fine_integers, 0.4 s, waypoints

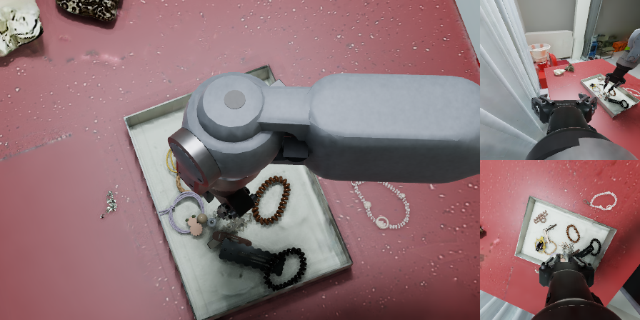R 362 32 49, 1 7 -100, -90 -44 -4, 21. L 300 345 213, 78 -21 -59, -27 -96 -2, 102. Camera 109 69 1021, 30 -8 -95, -26 -97 0
36199,3189,4894,-26105,16311,497,2145,29965,34467,21320,26789,-3768,13744,10180

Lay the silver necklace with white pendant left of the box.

36233,3017,1373,-26052,16621,584,2078,29965,34467,21320,26789,-3768,13744,10180
